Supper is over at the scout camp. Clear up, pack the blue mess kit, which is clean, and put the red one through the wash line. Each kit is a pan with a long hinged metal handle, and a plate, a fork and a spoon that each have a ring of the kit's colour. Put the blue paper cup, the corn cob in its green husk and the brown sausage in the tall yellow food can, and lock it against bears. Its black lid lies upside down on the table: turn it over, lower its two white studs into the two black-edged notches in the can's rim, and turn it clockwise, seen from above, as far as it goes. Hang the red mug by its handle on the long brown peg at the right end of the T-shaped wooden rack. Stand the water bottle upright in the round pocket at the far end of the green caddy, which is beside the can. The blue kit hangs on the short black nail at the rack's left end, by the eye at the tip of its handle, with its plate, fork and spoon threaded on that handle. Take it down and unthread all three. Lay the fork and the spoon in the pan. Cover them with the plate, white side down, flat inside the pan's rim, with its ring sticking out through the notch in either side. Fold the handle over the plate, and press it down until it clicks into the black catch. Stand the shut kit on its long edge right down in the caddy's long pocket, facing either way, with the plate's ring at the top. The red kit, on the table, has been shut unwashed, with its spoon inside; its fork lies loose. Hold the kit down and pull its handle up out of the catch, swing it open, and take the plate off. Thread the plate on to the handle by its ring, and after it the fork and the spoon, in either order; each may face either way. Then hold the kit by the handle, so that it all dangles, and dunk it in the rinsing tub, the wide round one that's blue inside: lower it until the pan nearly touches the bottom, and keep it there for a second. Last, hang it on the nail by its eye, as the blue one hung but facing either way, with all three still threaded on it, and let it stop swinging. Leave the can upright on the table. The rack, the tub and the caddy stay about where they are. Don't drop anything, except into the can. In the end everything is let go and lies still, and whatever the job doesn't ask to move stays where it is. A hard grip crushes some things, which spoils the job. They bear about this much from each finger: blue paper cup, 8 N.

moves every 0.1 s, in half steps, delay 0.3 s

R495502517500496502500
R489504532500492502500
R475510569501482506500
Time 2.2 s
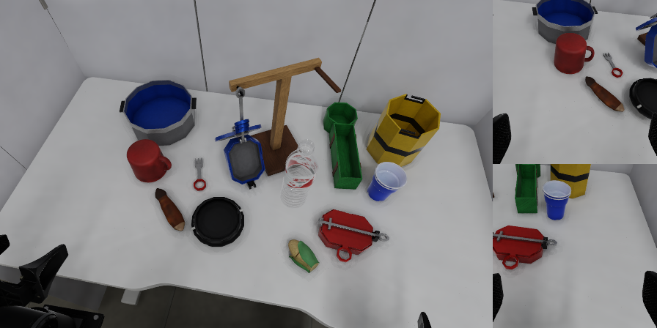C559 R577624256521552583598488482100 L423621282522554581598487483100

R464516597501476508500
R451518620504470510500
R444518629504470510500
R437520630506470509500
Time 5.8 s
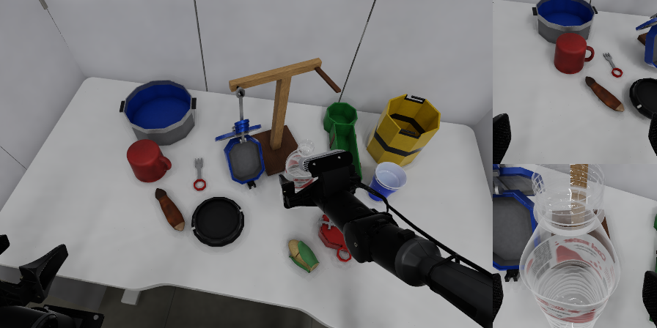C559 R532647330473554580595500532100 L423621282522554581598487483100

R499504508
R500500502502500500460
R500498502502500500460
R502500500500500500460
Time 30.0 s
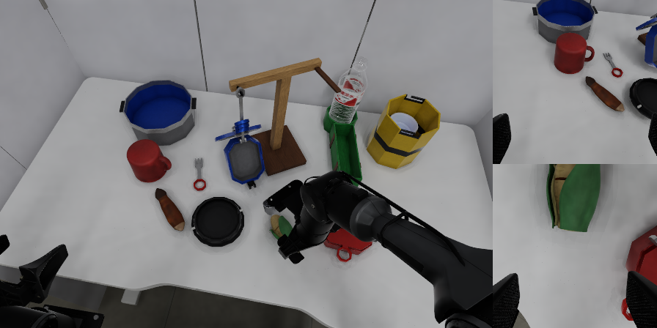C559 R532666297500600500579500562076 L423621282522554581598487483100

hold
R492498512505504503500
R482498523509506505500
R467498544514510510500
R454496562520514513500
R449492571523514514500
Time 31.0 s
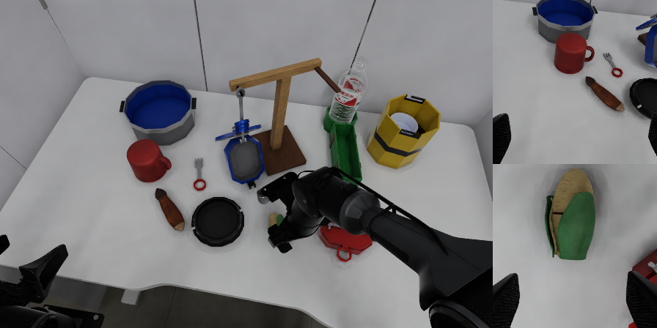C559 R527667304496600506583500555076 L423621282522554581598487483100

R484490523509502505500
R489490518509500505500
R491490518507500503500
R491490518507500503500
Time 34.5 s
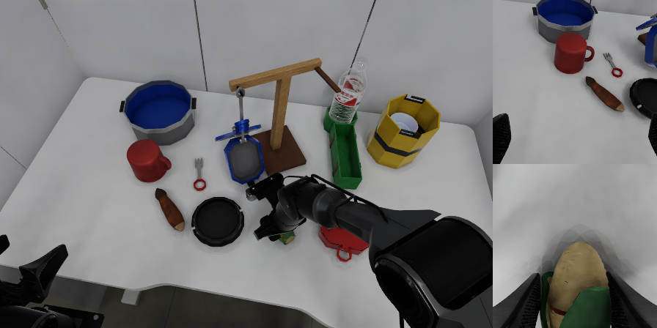C559 R520682313491599514584500554044 L423621282522554581598487483100

R500500500500500500495
R500498500500500500505
hold
hold
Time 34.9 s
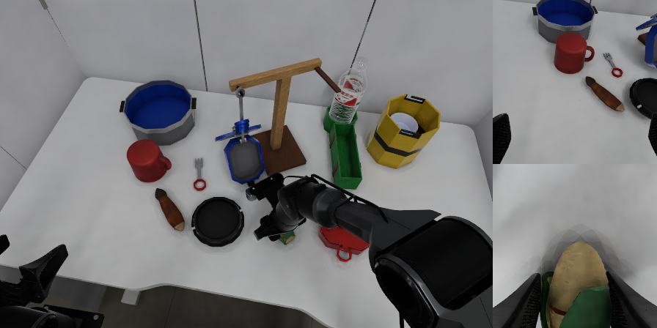C559 R520682313491599514584500554044 L423621282522554581598487483100

R500482500
R500464500
R507442503504502501500
R510424509509502503500
R529422528527506506500
R552430542542508507500
R576432564554512507500
R589428583562516508500
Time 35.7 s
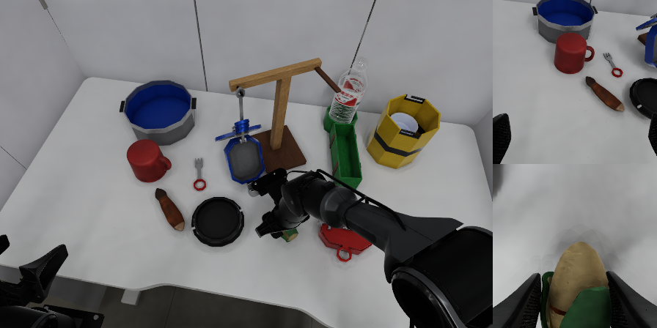C559 R521674313490598517585500553044 L423621282522554581598487483100

R593422596562516508500
R592420600560516508500
R592420600554516509500
R591420598551516512500
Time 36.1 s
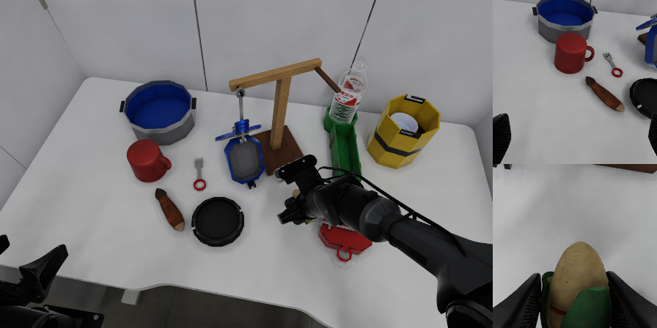C559 R534664322489590543589489544044 L423621282522554581598487483100

R593416594549514512500
R595412594549512512500
R594406592547510514500
R592402592545508517500
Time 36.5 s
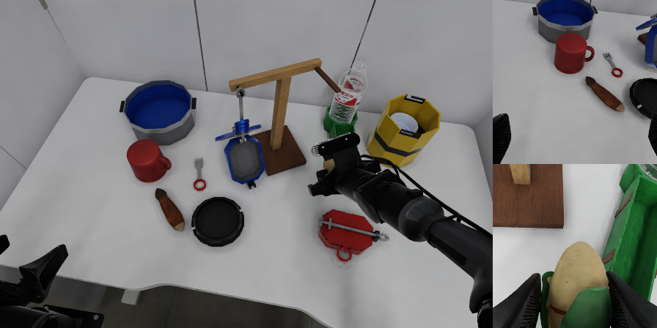C559 R550654337491574567594484530044 L423621282522554581598487483100

R592408588543506517500
R593410584541504515500
R597418585539502514500
R600424587535502514500
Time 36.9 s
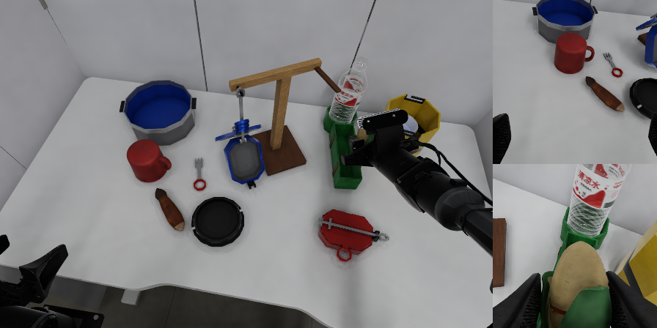C559 R567642351493555583597485518044 L423621282522554581598487483100

R598446589529500515500
R596464591525500516500
R581492586519498515500
R568514578512498512500
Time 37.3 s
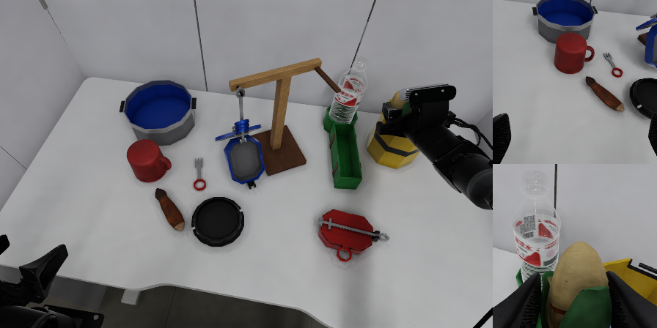C559 R585631365492537593599491512044 L423621282522554581598487483100

R544530558508498509500
R527536542505498505500
R510528525
R505518515506498499500
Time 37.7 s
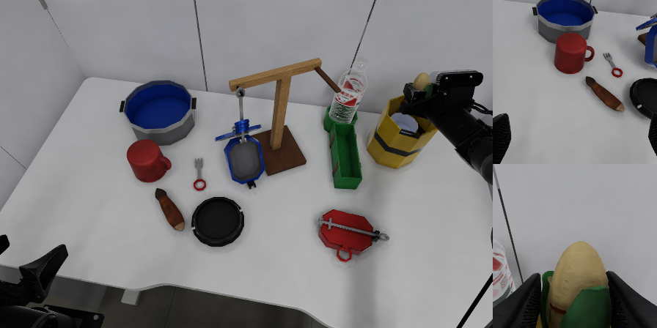C559 R599633378491529595600499510044 L423621282522554581598487483100

R502498510508500499500
R501486508508500499500
R501482506506500499516
R499484504506498499516
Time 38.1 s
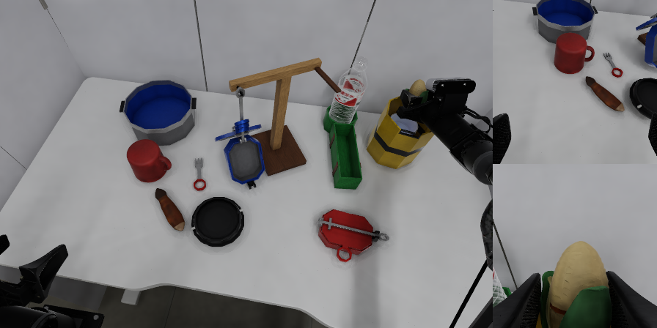C559 R601641382490529595599501510044 L423621282522554581598487483100

R499486504506498499510
R499486504
R501488504
R503492504
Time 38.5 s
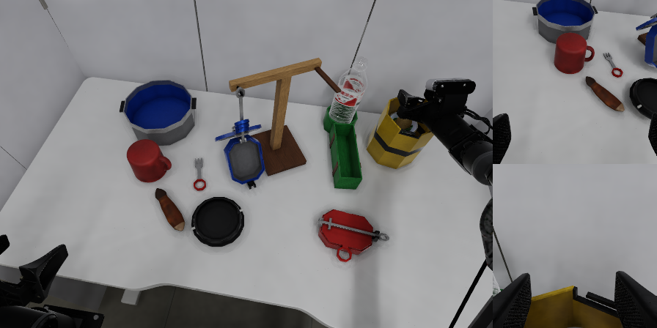C559 R601640382490528596599501510059 L423621282522554581598487483100

R502494502
hold
hold
hold
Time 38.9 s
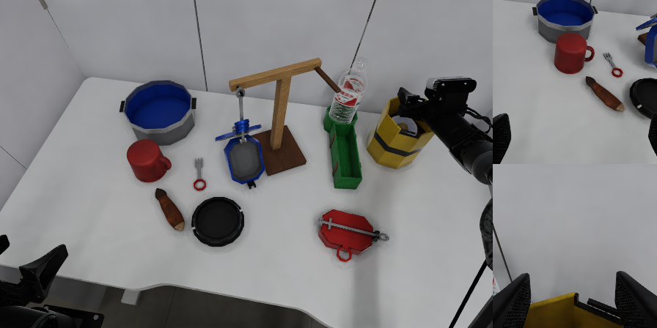C559 R601639382489526596599501511059 L423621282522554581598487483100

hold
R487492492498498498495
R473482482495498497495
R441478461489494494492
R415478443484492490495
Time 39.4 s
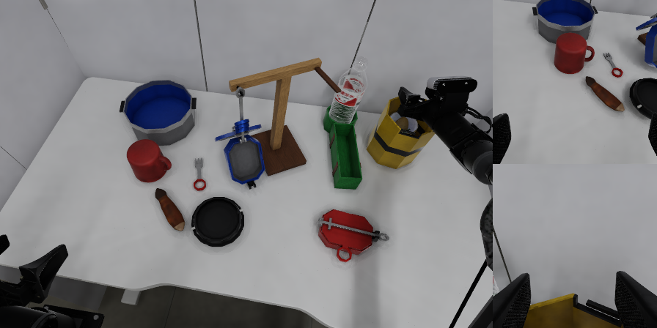C559 R601639382490526596599501511059 L423621282522554581598487483100

R389492431478490489500
R376508427474490488500
R374526426472490488500
R376536423472492488500
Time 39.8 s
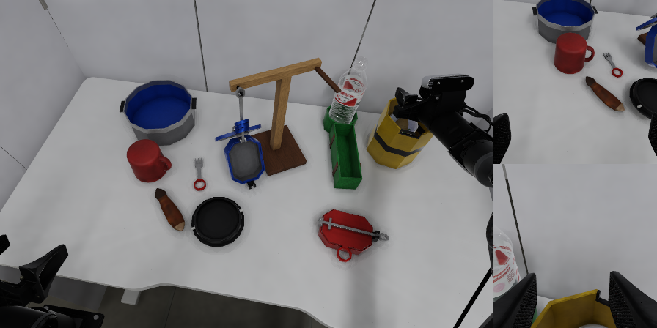C559 R593634376488530595599498514050 L423621282522554581598487483100

R378542425472492488500
R382544426472492488500
R383546428474492488500
R383546428474492488500
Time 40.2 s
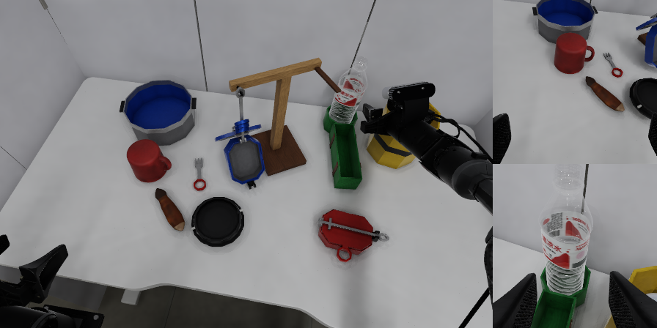C559 R572637365484543589598495521050 L423621282522554581598487483100

R381546429474492488500
R381544431474492488500
R381540431476494488500
R381538433476494488500
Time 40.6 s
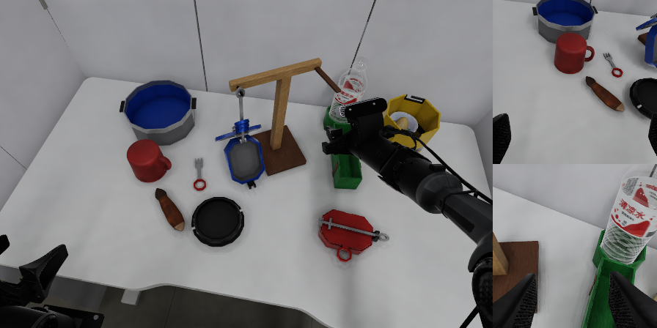C559 R551643355481556581596492528050 L423621282522554581598487483100

R381536433476494488500
R382532435475494486500
R380530439475492486500
R380532437475492486500
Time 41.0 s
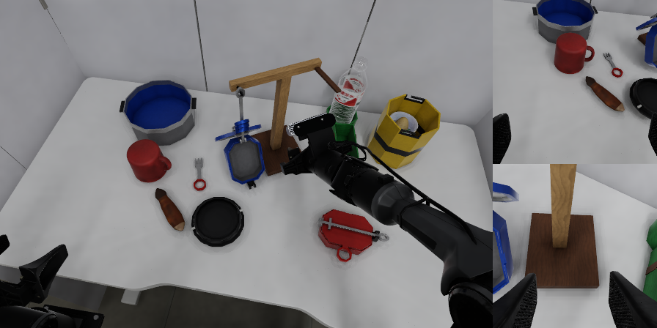C559 R530648345480566572593490535050 L423621282522554581598487483100

R382532435475492486500
R381532433475490486500
R383534430475490484500
R385534428475490484500
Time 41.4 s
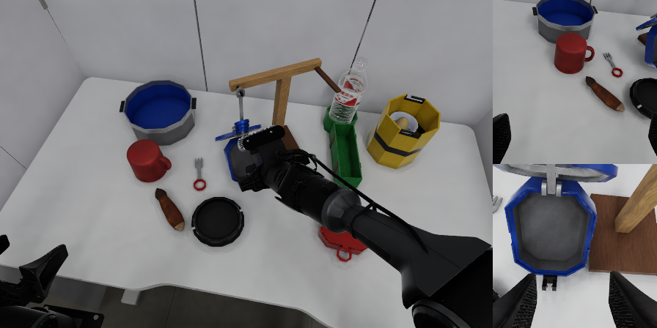C559 R508652335480576563591490540050 L423621282522554581598487483100

R387538430475490484500
R389540429475490484500
R400540436477490484500
R411540440479492485500
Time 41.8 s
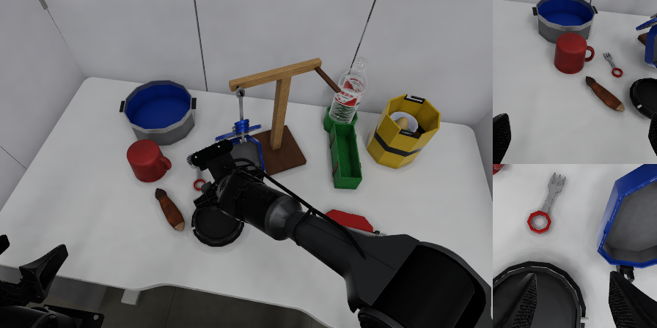C559 R487656325482584552588490547050 L423621282522554581598487483100

R431538451484494487500
R444534459486496488500
R462528468490496489500
R473522474492498491500
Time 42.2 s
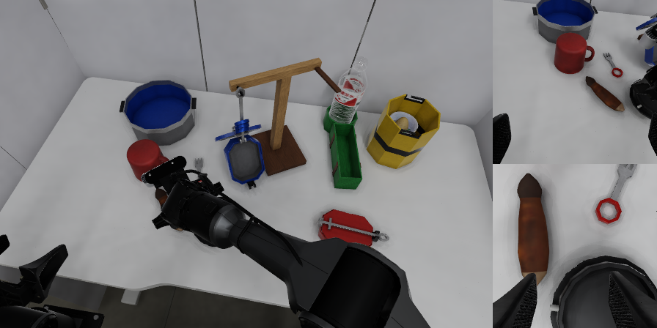C559 R469662316484590541584491553050 L423621282522554581598487483100

R489514482495498493500
R498508488497500494500
R505506491499500494500
R505504493
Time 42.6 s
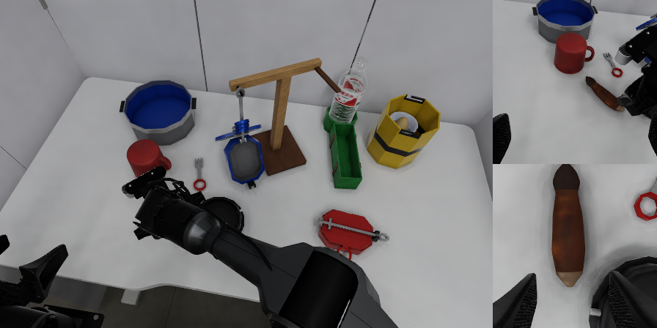C559 R462666312486592536583491555050 L423621282522554581598487483100

R505504493
R505504493
R503504493
R502502498
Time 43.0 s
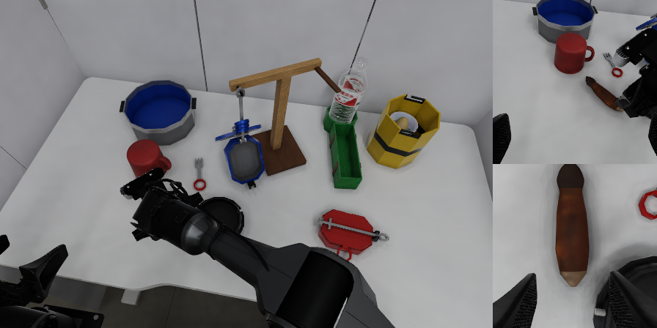C559 R461667312486593535583491555050 L423621282522554581598487483100

hold
hold
hold
hold
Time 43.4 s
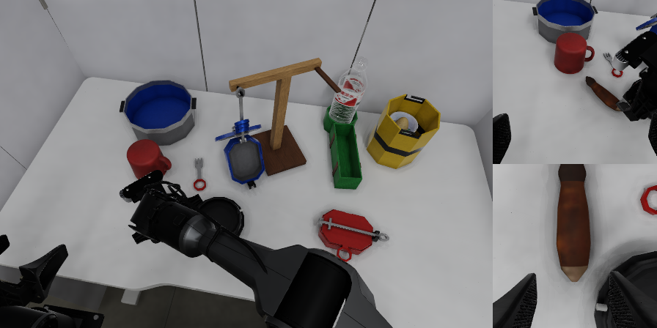C559 R462667311488593535582490556050 L423621282522554581598487483100

hold
R497512509500498500495
R495524517500498500495
R490544528
R486558535500494502500
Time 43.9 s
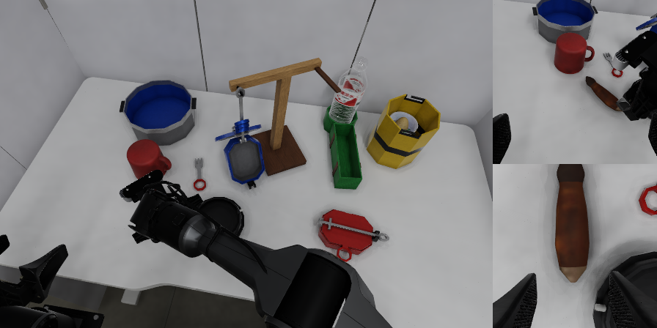C559 R462667311488593535583489555049 L423621282522554581598487483100

R489558534
R492554528
R493540519
R492528515
